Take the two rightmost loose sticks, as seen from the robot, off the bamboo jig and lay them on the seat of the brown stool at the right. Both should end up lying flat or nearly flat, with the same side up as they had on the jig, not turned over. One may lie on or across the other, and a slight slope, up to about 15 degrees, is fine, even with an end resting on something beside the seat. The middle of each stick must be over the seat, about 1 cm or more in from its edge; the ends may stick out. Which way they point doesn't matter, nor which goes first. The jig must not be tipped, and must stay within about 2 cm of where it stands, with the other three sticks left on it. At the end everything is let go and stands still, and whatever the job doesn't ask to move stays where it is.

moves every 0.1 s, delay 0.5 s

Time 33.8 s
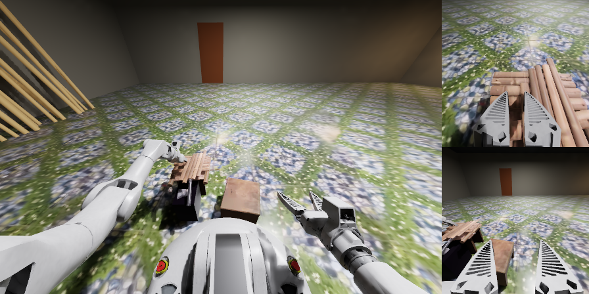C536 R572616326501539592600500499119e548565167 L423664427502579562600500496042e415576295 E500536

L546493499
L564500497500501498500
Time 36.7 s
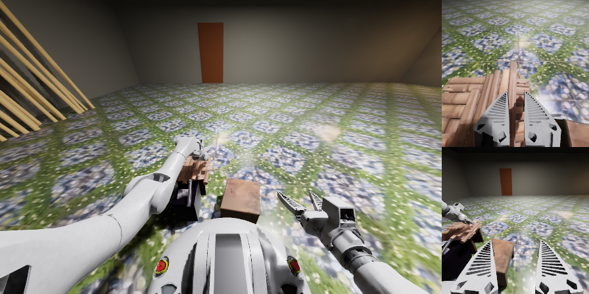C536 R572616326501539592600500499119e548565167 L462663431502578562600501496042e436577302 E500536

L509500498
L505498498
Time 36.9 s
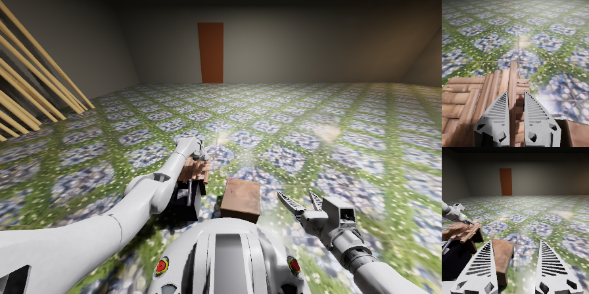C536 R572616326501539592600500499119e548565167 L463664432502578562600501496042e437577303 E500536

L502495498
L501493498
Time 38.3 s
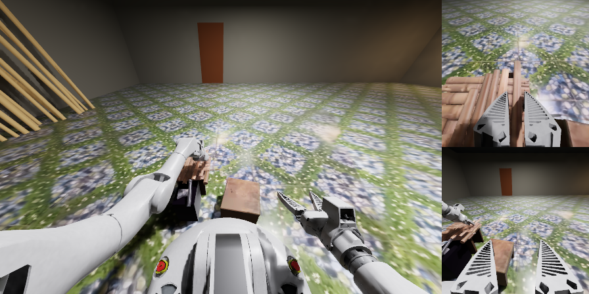C536 R572616326501539592600500499119e548565167 L462665431502579562600501496042e436577303 E500536

hold
hold
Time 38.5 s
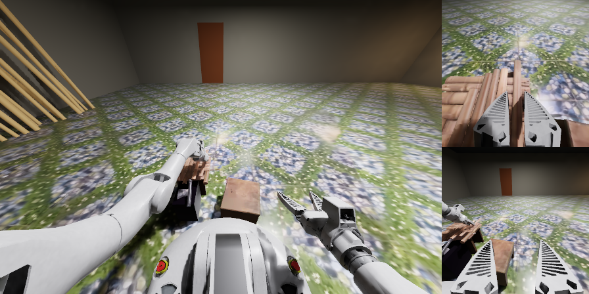C536 R572616326501539592600500499119e548565167 L462665431502578562600501496042e436577303 E500536

hold
hold
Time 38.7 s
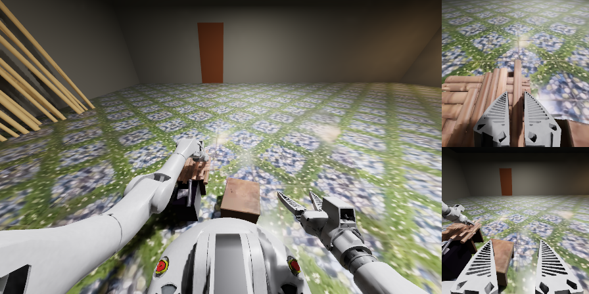C536 R572616326501539592600500499119e548565167 L462665432502579562600501496042e436577303 E500536

hold
L500500500501500500472
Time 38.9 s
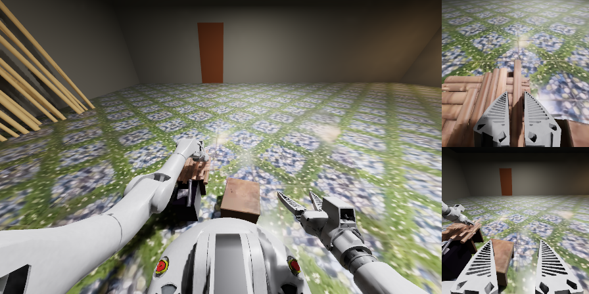C536 R572616326501539592600500499119e548565167 L463665431502579562600501496042e436577303 E500536

L500500500501500500472
L499501499500500500489
L499501499500499501492
L499501499500499500492
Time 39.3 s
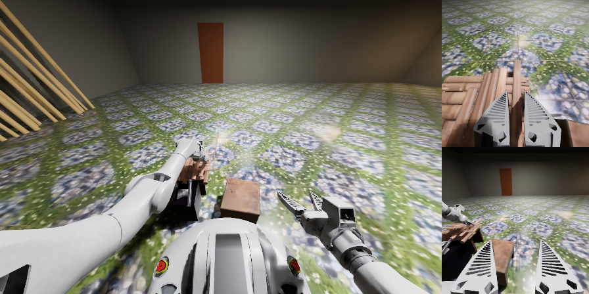C536 R572616326501539592600500499119e548565167 L463665431502579562600500496042e436577303 E500536

L501501499500500500492
hold
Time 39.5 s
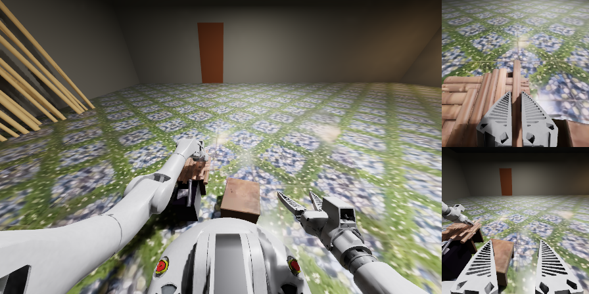C536 R572616326501539592600500499119e548565167 L463665432503578562600500495023e436577302 E500536

hold
L500499500
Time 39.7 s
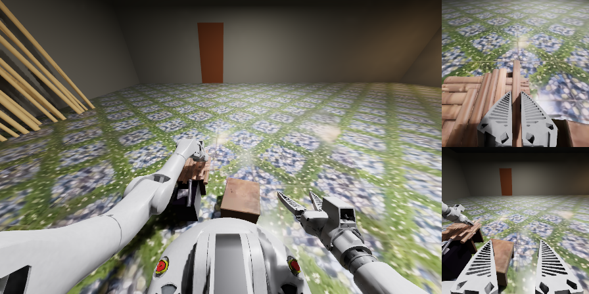C536 R572616326501539592600500499119e548565167 L462665432502578563600501496023e436578302 E500536

L500498500
L500492499
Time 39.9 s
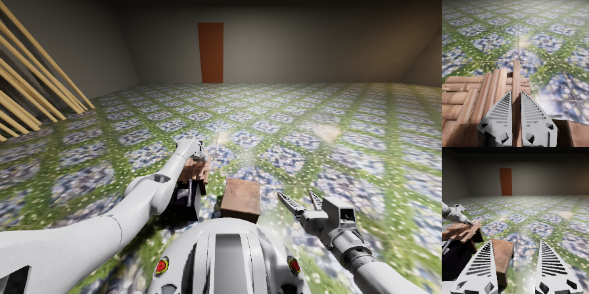C536 R572616326501539592600500499119e548565167 L463665432502578563600501496023e436578302 E500536

L500486499
L504479496
L509475493
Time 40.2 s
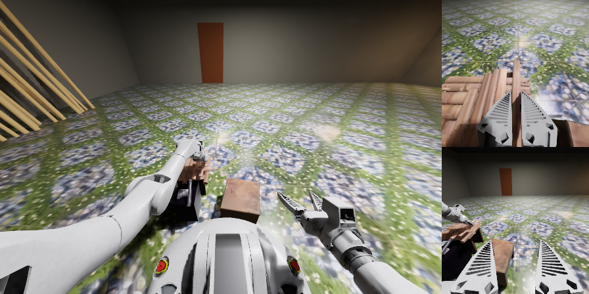C536 R572616326501539592600500499119e548565167 L463665432502578563600501496023e436578302 E500536

L524482483499502499490
L535491475499504499490
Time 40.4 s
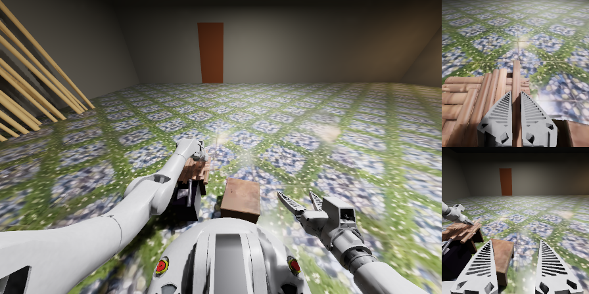C536 R572616326501539592600500499119e548565167 L463664432502578563600501495023e436578302 E500536

L546501467499505500490
L552506463499505500490
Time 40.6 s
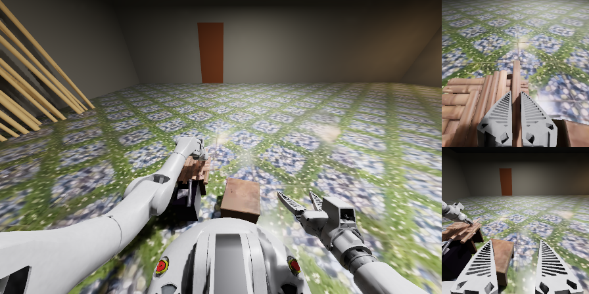C536 R572616326501539592600500499119e548565167 L463659431501578563600501496023e436579301 E500536

L556508460499506499490
L555508460499506499490
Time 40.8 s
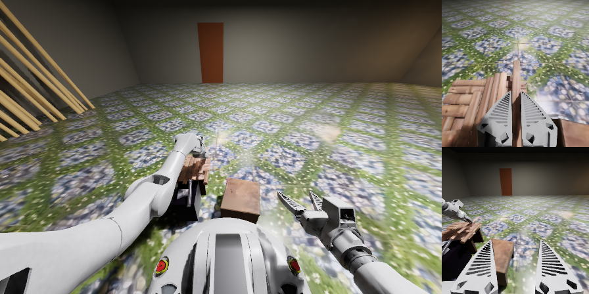C536 R572616326501539592600500499119e548565167 L466654429502578563600501495023e437581300 E500536

L555508460499505500490
L555507460499505500490
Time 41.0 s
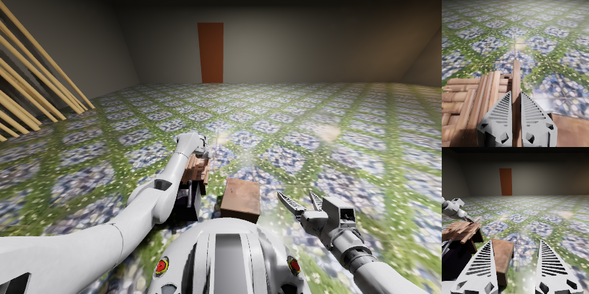C536 R572616326501539592600500499119e548565167 L474653423504578563600501492023e440585296 E500536

L554507460499505499490e516511483
L553507461499505499490e513509485
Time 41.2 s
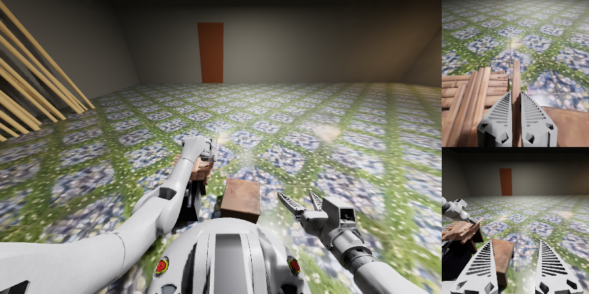C536 R572616326501539592600500499119e548565167 L486654416507578562599501488023e444590292 E500536

L548511465500505500490
L551514465500505499490
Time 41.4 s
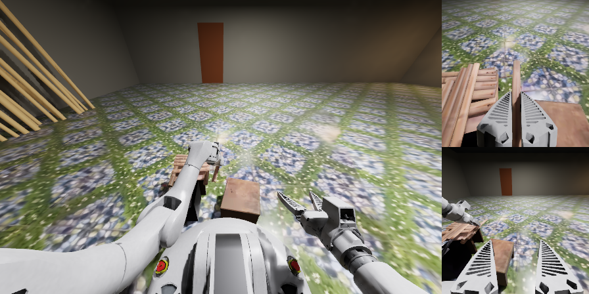C536 R572616326501539592600500499119e548565167 L497656408509578562599501484023e449593288 E500536

L548523466500504499490
L544531468500503500490e509504491
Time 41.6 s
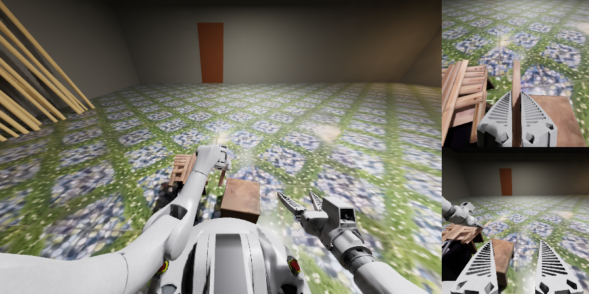C536 R572616326501539592600500499119e548565167 L509657400512579561598500480023e453596284 E500536

L535541473e505501496
L524547481
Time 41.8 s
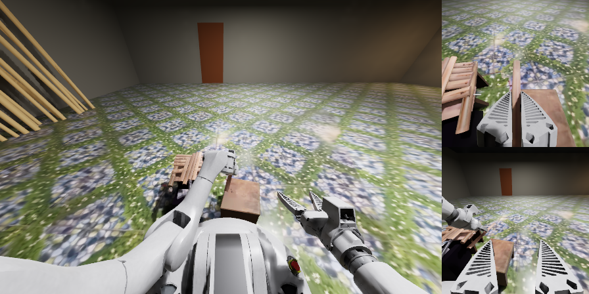C536 R572616326501539592600500499119e548565167 L518659393514579560597501476023e456597281 E500536

L515544487
L512538491
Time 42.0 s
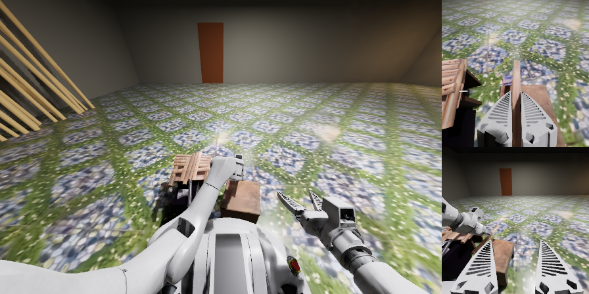C536 R572616326501539592600500499119e548565167 L529662386517578560596500473023e459598278 E500536

L508527495
L507519497
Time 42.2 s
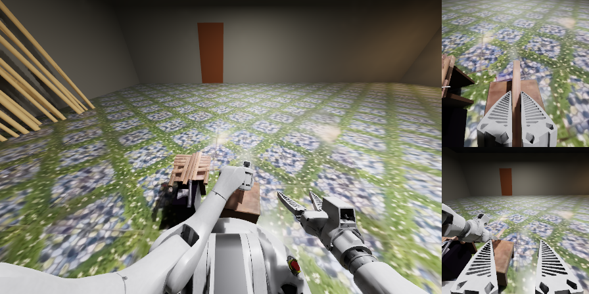C536 R572616326501539592600500499119e548565167 L538670380518578559596500471023e460599276 E500536

L504508500e500496507
L502501501e498497506
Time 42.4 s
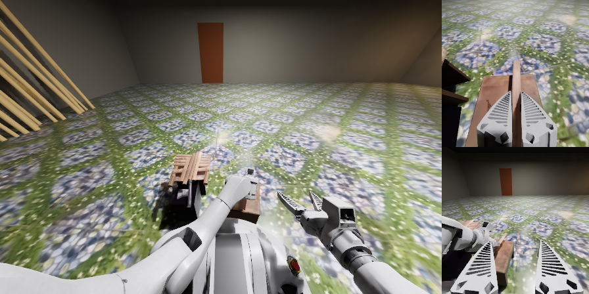C536 R572616326501539592600500499119e548565167 L541680377517579559596500471023e462599276 E500536

L496499505
L498499503
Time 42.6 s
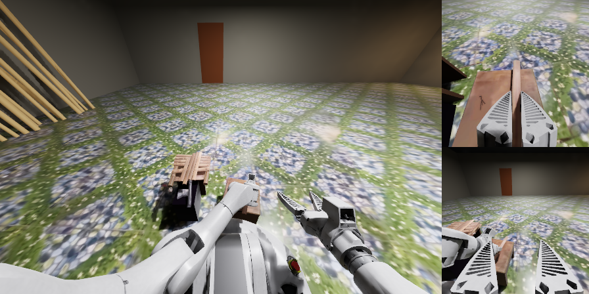C536 R572616326501539592600500499119e548565167 L542686375517579559596500472023e463598276 E500536

L499500501
hold
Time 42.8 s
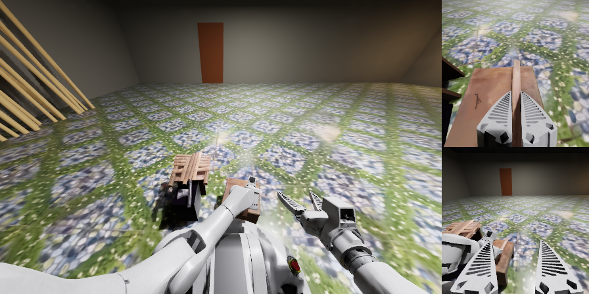C536 R572616326501539592600500499119e548565167 L545688374518579559596499471023e463598277 E500536

hold
hold
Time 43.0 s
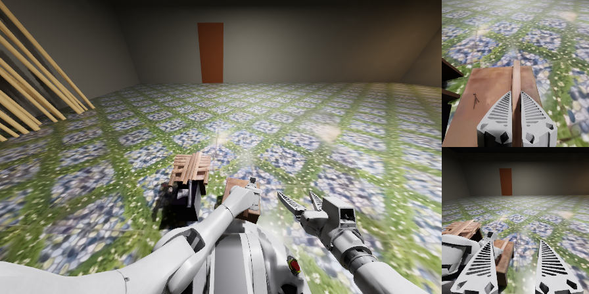C536 R572616326501539592600500499119e548565167 L544688375518579559596500471023e463598277 E500536

hold
hold
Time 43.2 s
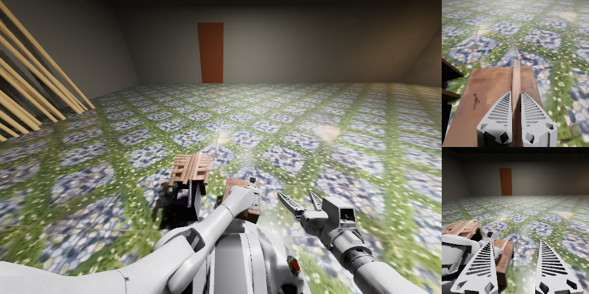C536 R572616326501539592600500499119e548565167 L544688375518579559596500471023e463598277 E500536

hold
L500503500
L500505500
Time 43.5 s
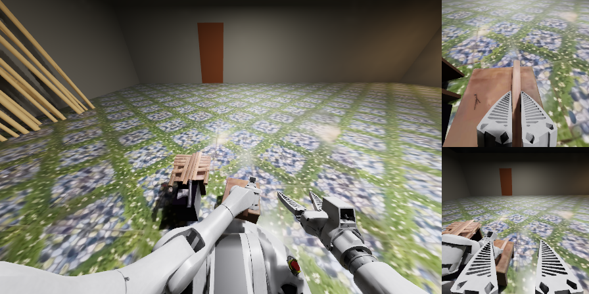C536 R572616326501539592600500499119e548565167 L543688375517579559596500472023e463598278 E500536

L501504500
L502504500
L503504500e497497507
L503505499e497496508
L496505504
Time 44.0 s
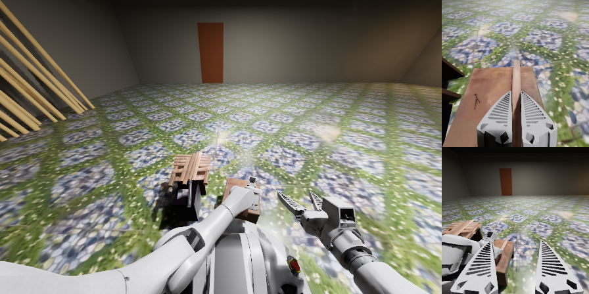C536 R572616326501539592600500499119e548565167 L543689375517579559596501472023e463597278 E500536

L497505502
L499507500
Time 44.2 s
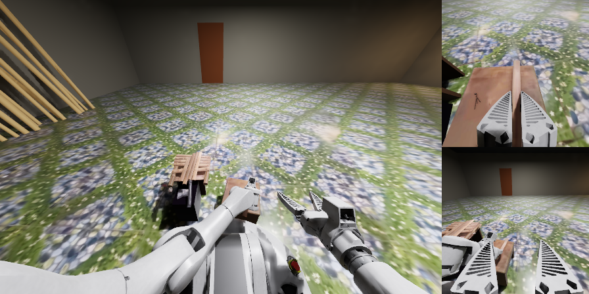C536 R572616326501539592600500499119e548565167 L543690375517579559596500472023e463597278 E500536

L500500500
L500500500500500500490
